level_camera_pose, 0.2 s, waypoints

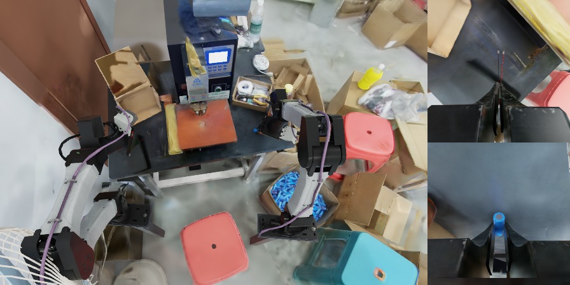R 212 862 497, -7 99 13, -39 10 -92, 14. L -278 749 388, 42 60 68, 85 0 -53, 1. Camera 861, 1 89 46, 100 -1 0
R553715374493599513461510408014 L431687347542560568585500447001

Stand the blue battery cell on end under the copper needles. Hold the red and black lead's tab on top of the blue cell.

R552704374497598521468519407000 L440680346558559556570499429000
